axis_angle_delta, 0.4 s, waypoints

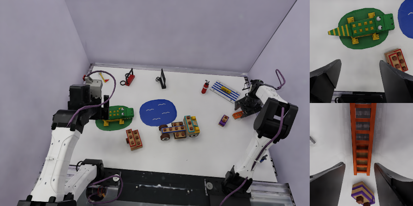R 417 -447 38, 12 -24 -96, -92 -39 -2, 52. L 238 311 231, 70 1 -71, 1 -100 -1, 73. Camera -135 50 882, 56 2 -83, 7 -100 3

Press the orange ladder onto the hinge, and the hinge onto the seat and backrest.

right position: -0.1 -0.1 -1.6; rotation: 0.16 0.96 0.21 0.9; gripper: 5.1
left position: 0.0 0.0 0.0; rotation: 0.94 -0.02 0.33 0.1; gripper: 7.4
